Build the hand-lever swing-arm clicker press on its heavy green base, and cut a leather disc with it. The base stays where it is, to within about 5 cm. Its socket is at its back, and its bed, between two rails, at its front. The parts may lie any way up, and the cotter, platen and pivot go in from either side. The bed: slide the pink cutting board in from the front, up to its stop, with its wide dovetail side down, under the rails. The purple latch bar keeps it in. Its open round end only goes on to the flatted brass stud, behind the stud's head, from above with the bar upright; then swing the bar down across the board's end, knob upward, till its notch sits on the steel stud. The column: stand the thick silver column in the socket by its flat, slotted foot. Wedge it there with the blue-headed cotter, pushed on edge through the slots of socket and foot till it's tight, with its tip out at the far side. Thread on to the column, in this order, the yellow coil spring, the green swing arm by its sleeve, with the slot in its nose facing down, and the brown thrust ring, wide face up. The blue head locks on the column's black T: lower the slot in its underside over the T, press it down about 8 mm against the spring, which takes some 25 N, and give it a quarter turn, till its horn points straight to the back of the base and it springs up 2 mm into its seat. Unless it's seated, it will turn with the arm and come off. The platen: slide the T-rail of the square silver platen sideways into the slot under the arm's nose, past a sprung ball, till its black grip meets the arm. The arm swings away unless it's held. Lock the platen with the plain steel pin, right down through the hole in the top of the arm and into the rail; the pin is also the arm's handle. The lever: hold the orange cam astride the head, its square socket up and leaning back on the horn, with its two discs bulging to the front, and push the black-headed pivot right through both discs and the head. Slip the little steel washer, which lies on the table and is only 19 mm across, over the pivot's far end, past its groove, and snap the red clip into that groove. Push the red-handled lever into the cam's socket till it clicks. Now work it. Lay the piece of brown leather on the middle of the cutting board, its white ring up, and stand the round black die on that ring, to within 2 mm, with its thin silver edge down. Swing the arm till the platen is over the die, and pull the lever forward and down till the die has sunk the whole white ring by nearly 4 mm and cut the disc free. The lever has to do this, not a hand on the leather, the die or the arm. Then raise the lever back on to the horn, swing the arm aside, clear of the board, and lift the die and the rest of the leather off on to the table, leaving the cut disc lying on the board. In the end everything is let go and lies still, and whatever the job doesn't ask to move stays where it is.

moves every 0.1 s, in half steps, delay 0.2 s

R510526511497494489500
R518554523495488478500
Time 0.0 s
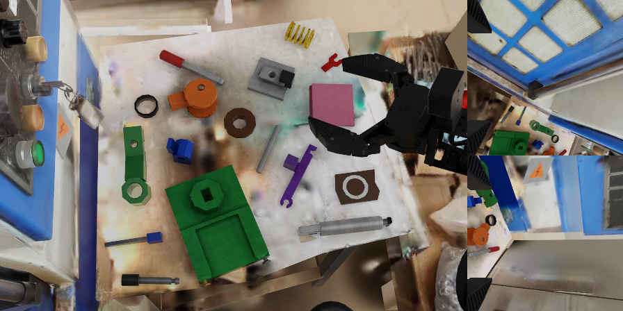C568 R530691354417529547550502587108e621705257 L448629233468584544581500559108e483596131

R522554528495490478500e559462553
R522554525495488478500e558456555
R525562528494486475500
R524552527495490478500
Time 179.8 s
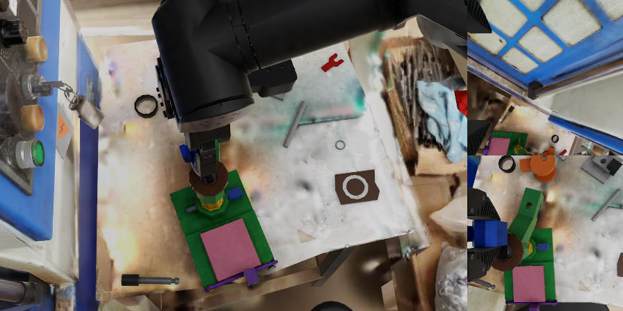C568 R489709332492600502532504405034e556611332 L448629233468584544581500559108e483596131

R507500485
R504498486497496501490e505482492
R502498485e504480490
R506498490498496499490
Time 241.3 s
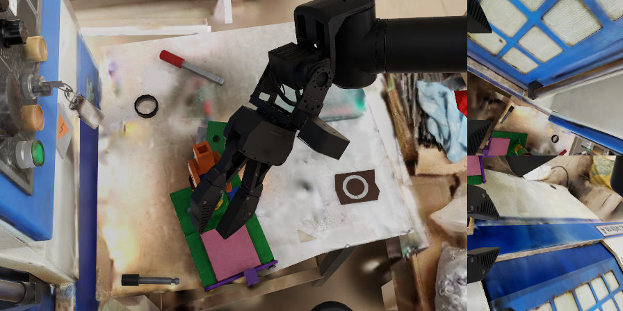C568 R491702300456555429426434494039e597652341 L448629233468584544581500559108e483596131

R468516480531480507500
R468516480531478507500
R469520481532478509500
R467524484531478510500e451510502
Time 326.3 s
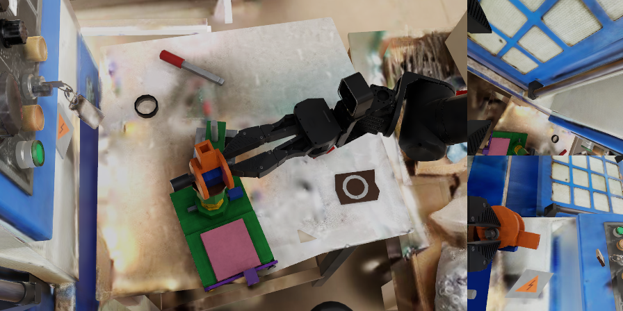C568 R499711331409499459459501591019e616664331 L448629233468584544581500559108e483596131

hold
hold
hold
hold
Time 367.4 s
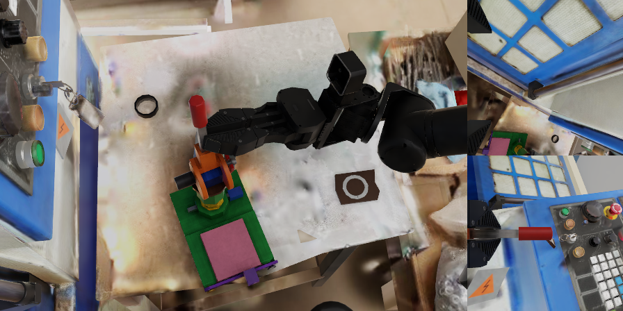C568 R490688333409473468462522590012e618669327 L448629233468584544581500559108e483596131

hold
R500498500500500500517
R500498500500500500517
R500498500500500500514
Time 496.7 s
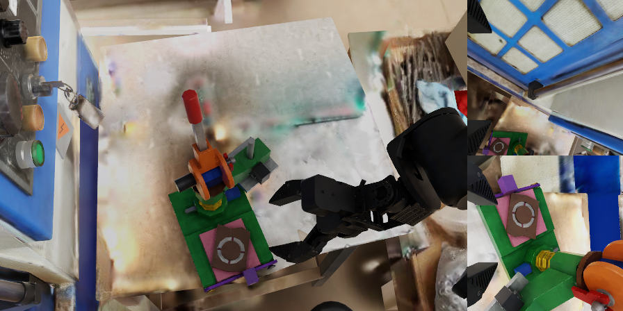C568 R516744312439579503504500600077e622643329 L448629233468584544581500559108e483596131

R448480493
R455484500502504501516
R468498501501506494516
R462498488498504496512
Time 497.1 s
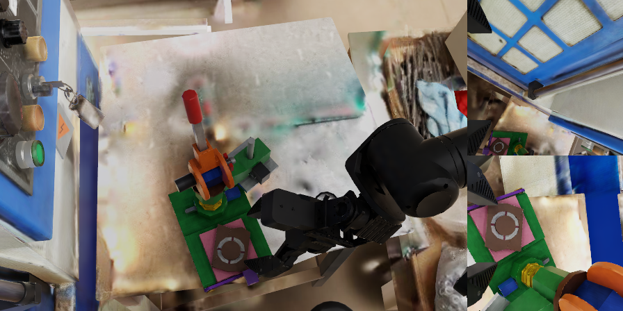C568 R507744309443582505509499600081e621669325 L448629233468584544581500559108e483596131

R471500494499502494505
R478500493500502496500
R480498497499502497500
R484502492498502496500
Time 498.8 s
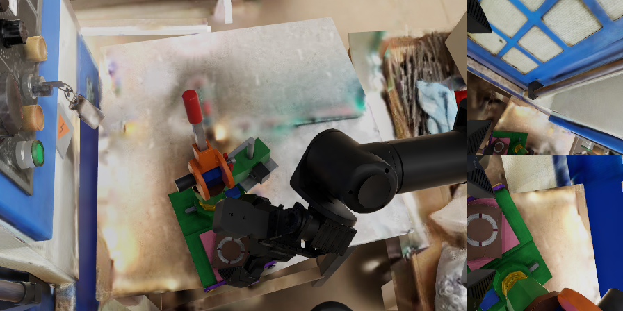C568 R497748307450586507514500599093e605689323 L448629233468584544581500559108e483596131

R499516494
R498512496
R499512494
R499512497
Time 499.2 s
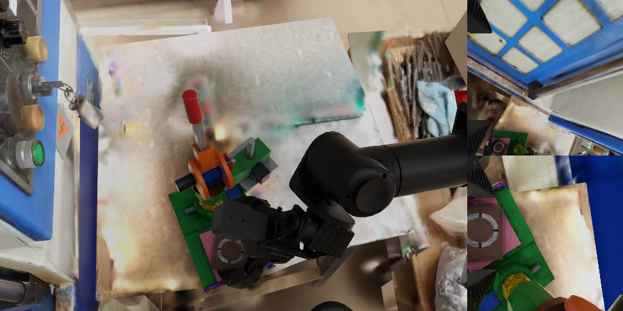C568 R497750306450587507514500599093e605690322 L448629233468584544581500559108e483596131

R502510497
R502504497500502500495
R501502498500502500495
R500502496
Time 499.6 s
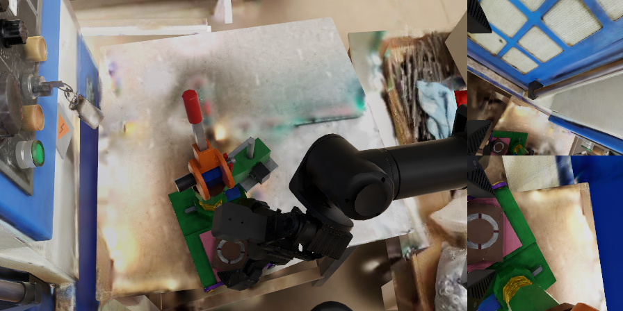C568 R497751307450586508514499599093e605690321 L448629233468584544581500559108e483596131

R499500494
R499500494
hold
hold
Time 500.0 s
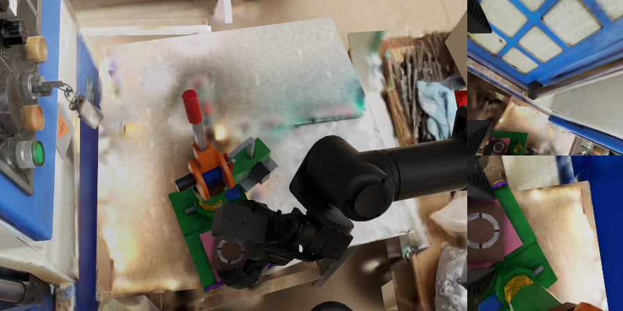C568 R497752306450586508515500599089e605690321 L448629233468584544581500559108e483596131

R499500497500498500460
R501500498500498500460
R500500500500500500460
R502502501500500500460
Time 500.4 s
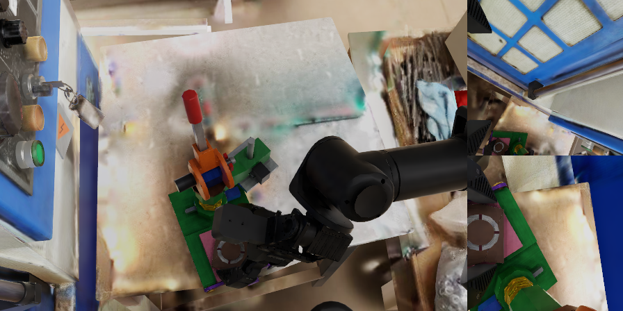C568 R497751306450586507514500599079e605690321 L448629233468584544581500559108e483596131

R502502501500500500460
R502502501500500500460
hold
hold
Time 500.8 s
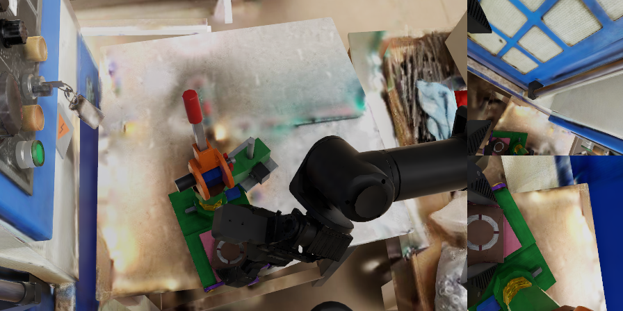C568 R497751306450586507514500599079e605690321 L448629233468584544581500559108e483596131

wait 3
R502500501
hold
R502498501
R502496501
R502496501
R499494502
R499494502
R497492501
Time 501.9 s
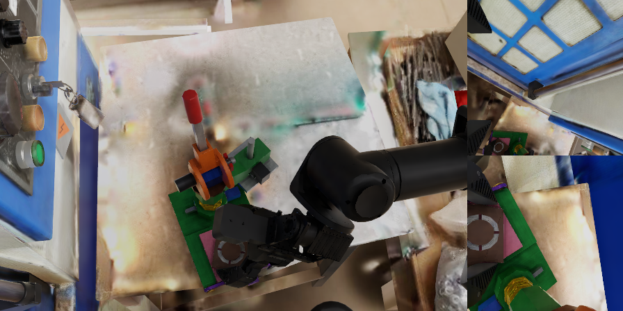C568 R497751306450586507514500599079e605690321 L448629233468584544581500559108e483596131

R497492501
R497490501
R496490502
R496490502
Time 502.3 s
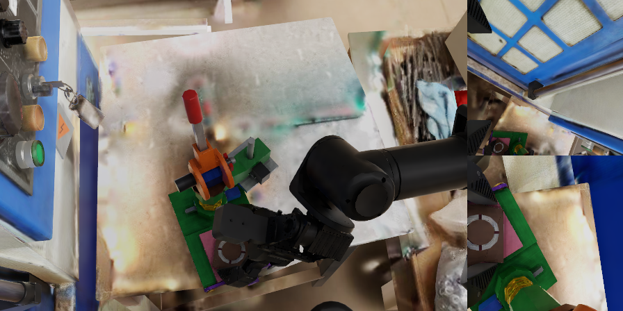C568 R497751306451587507514500599079e605690321 L448629233468584544581500559108e483596131

R496490502
R496488502
R496484502
R495482504
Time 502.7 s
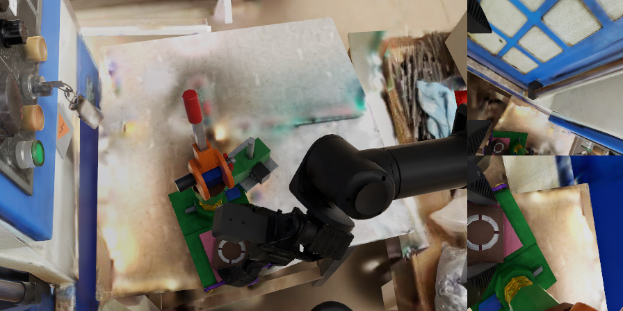C568 R497750306451587507514500599079e605690322 L448629233468584544581500559108e483596131

R502478508
R509476513
R509480515
R507486511
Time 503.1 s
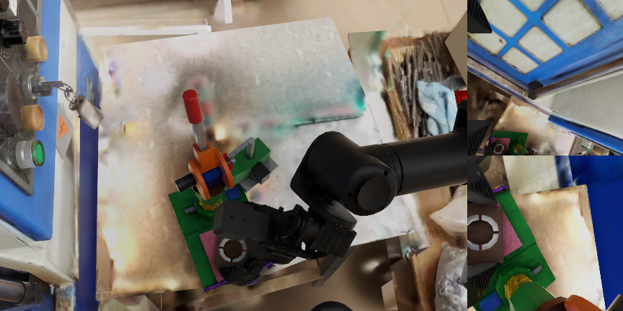C568 R499748306451587507514500599079e605688323 L448629233468584544581500559108e483596131

R506488509
R506488509
R508488510
R503490507
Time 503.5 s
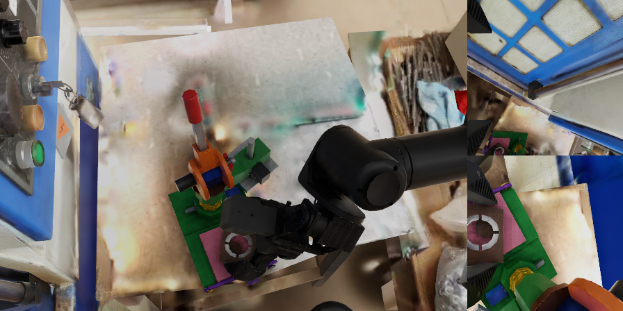C568 R501746308451587507514500599079e608685324 L448629233468584544581500559108e483596131

R499492506
R495492504
R495492504
R495492504
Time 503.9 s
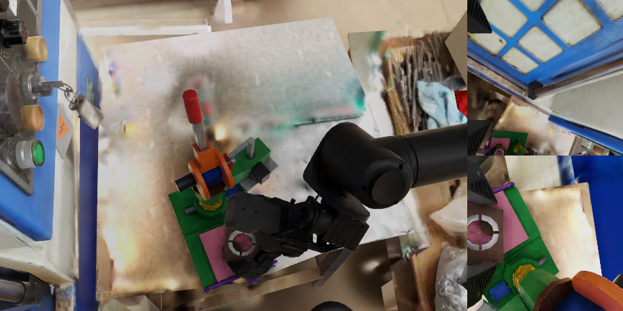C568 R502746308451587507514500599079e609684324 L448629233468584544581500559108e483596131

R495492504
R494492506
R495494504
R498498503
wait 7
R524488508
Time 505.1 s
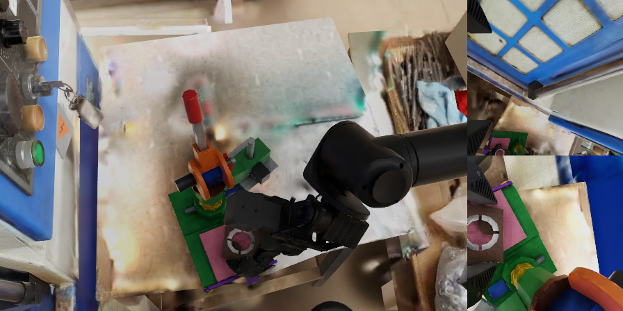C568 R501745309450586507514500599079e611681325 L448629233468584544581500559108e483596131

R546476517500498500490
R565486520501486498490
R572500517502478497490
R569508515503480495490
R569518510500478496490
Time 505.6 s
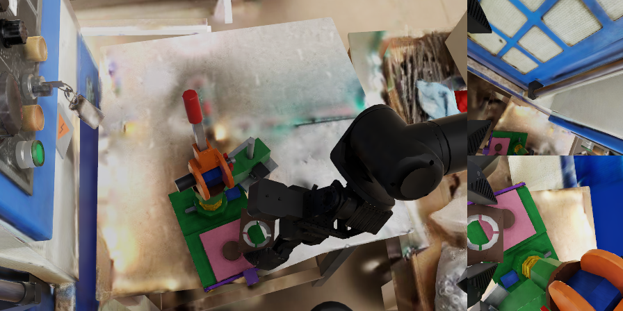C568 R511742312449586502505500600079e619663327 L448629233468584544581500559108e483596131

R575530509500476496490
R572536505501482491490
R552548504499492490490e488472504
R525548506499496494490e498520503
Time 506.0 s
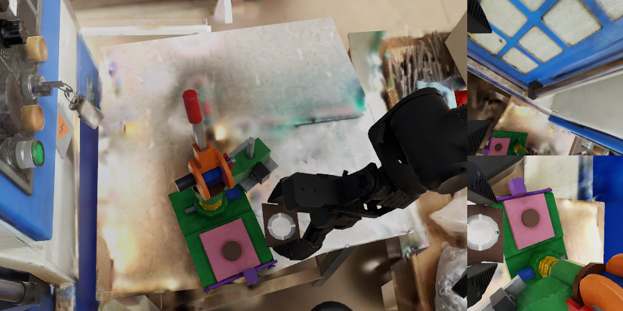C568 R522744314449586495489499599079e621637330 L448629233468584544581500559108e483596131

R513544501
R505534503
R503526502
R501522503500500500490
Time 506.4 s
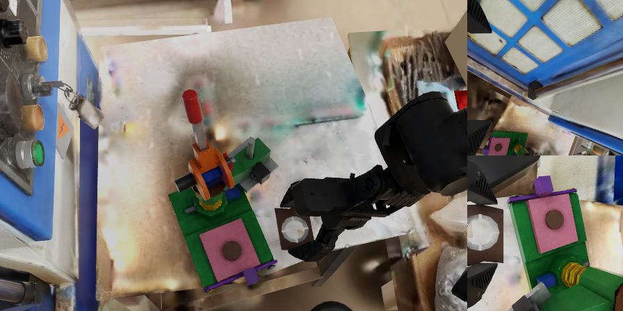C568 R526752314451587494487500599079e621638331 L448629233468584544581500559108e483596131

R501518503
R501516503
R502514504
R501514503
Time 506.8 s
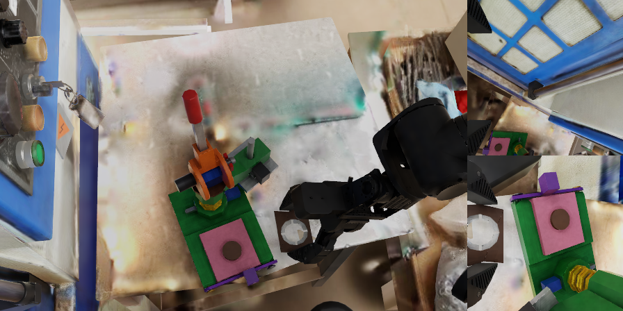C568 R525756314451587493486500599079e622644330 L448629233468584544581500559108e483596131

R502514504
R501512503
R501508503
R501504503
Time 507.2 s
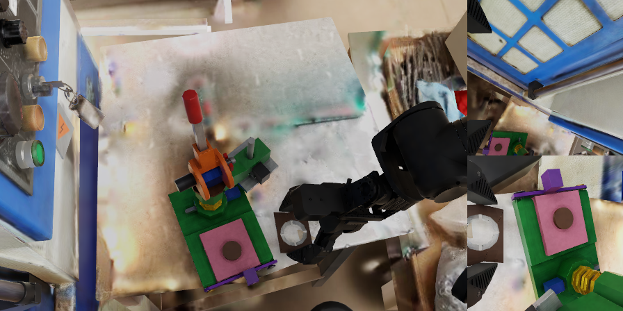C568 R525758314451587493487500599079e623647329 L448629233468584544581500559108e483596131

R502502504
R502502504
R502502504
R503502502
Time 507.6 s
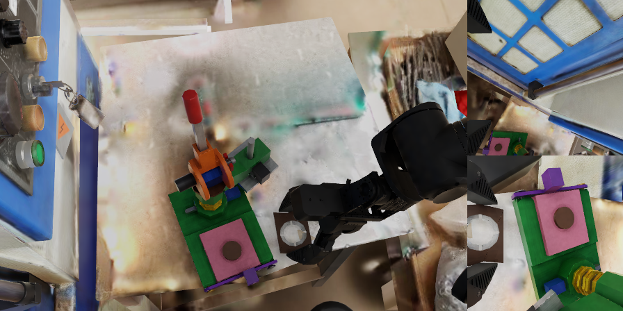C568 R525758314451587493487500599079e623647329 L448629233468584544581500559108e483596131

hold
R502504501
R502504501
hold
hold
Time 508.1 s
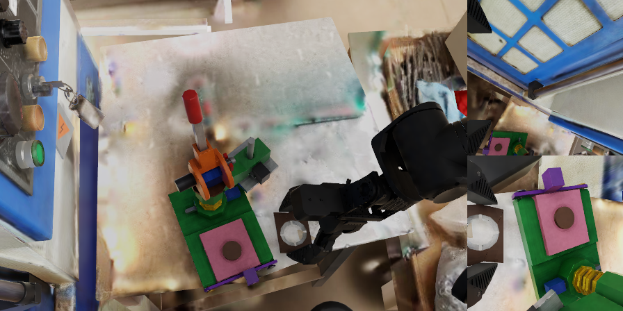C568 R525758314451587493487500599079e623647329 L448629233468584544581500559108e483596131

hold
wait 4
R500500500500500500517
R500500500500500500517
R500500500500500500514
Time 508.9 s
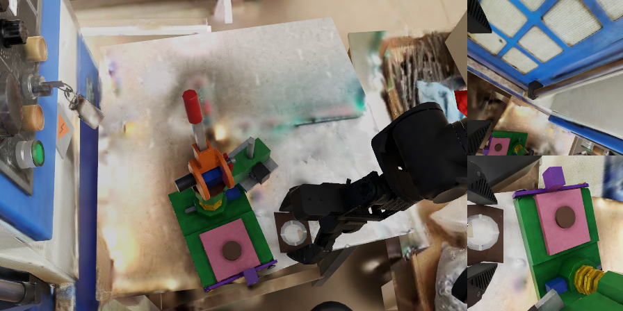C568 R526759314451587494487500599079e623648329 L448629233468584544581500559108e483596131

R500500500500500500507
hold
hold
hold
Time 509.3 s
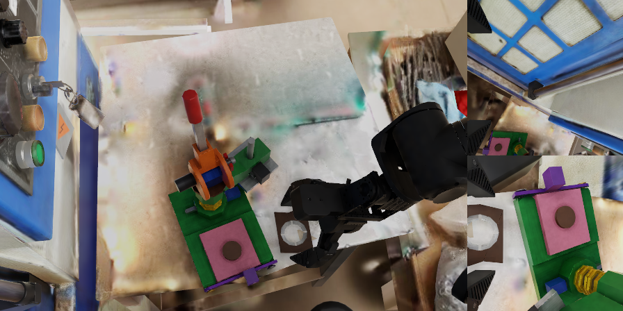C568 R526759314451587494487500599094e623646329 L448629233468584544581500559108e483596131

hold
R500498500
R500496500
R502466501501500503500
R503436502499502506500
R519432507499508513507
R531434515501514522507
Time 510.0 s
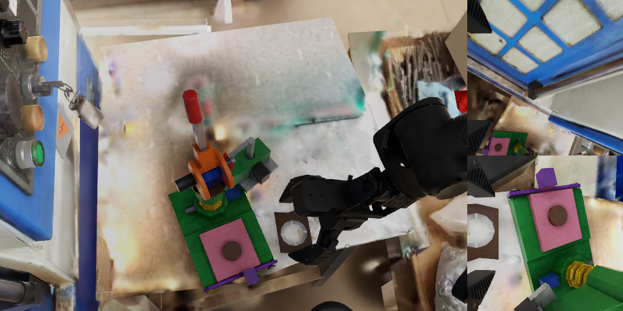C568 R524751315448585493488500599094e621637330 L448629233468584544581500559108e483596131

R542440517497518524513
R542442517496518526510
R530470512497512512506
R520500506498506499500
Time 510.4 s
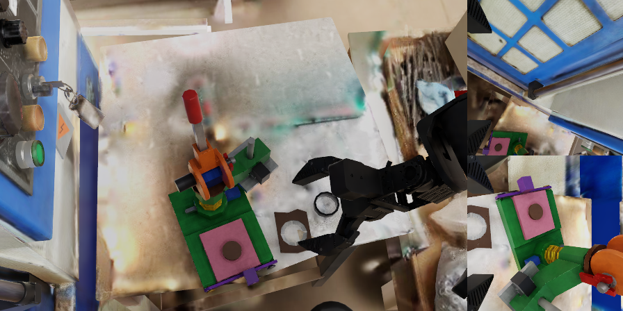C568 R527736318431572499498500600105e617619328 L448629233468584544581500559108e483596131

R507502500
R506504499
R506504499
R506502499
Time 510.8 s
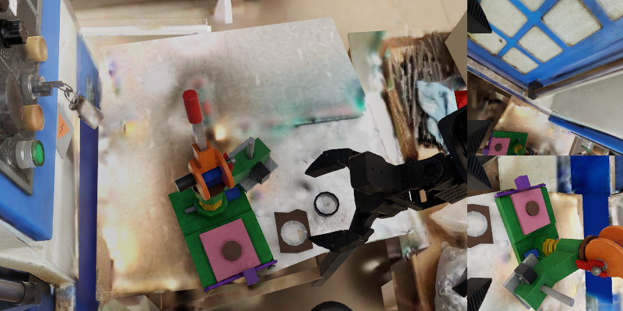C568 R530735319431572500500500600108e618616327 L448629233468584544581500559108e483596131

R506502499
R506502499
R506504499
R506504499
R504502498
R504502498
R504502498
R504502498
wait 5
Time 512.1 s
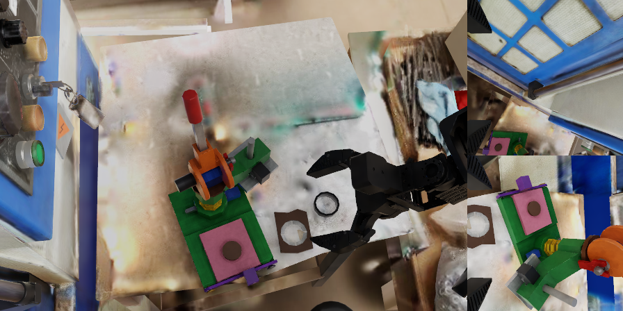C568 R530736319431572500500500600108e618616327 L448629233468584544581500559108e483596131

hold
hold
hold
hold
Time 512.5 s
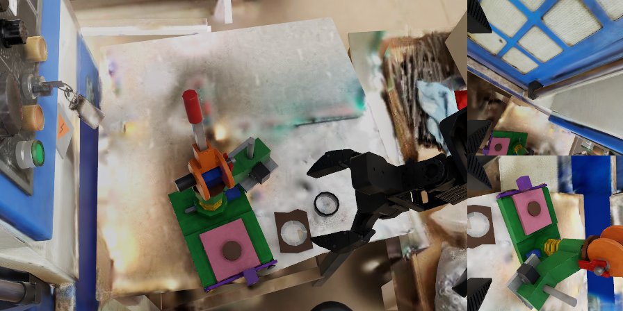C568 R530736319431572500500500600108e618616327 L448629233468584544581500559108e483596131

hold
hold
hold
hold
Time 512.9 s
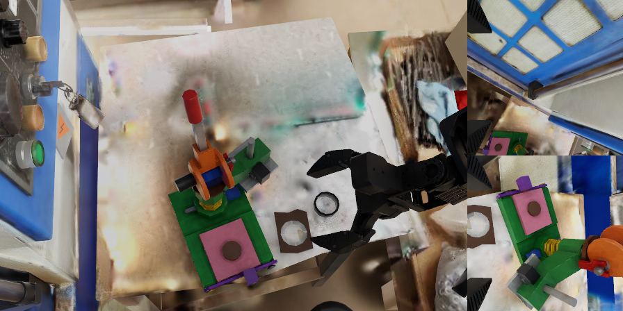C568 R530736319431572500500500600108e618616327 L448629233468584544581500559108e483596131

hold
hold
hold
hold
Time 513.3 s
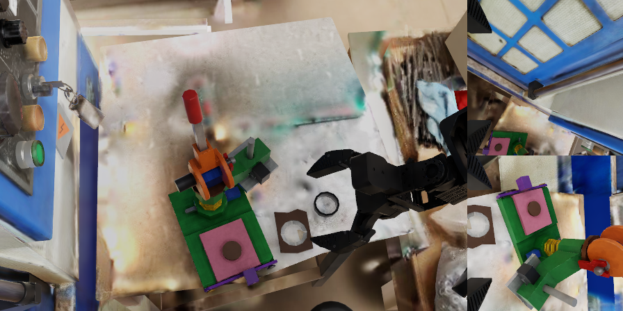C568 R530736319431572500500500600108e618616327 L448629233468584544581500559108e483596131

done
